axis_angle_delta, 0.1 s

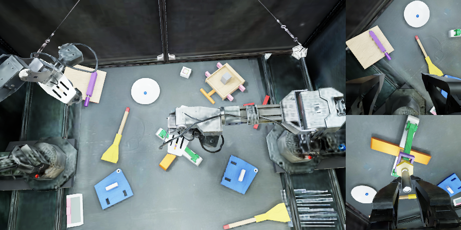R 33 -26 173, 0 0 -100, -93 36 0, 16. L 175 298 278, 17 -16 -97, -72 -69 -1, 65. Camera -160 -4 981, 32 -1 -95, -7 -100 -1

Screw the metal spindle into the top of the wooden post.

right position: -0.1 0.1 -0.8; rotation: -0.83 -0.08 -0.55 0.7; gripper: 0.0
left position: 0.0 0.0 0.0; rotation: -0.60 0.79 -0.12 0.1
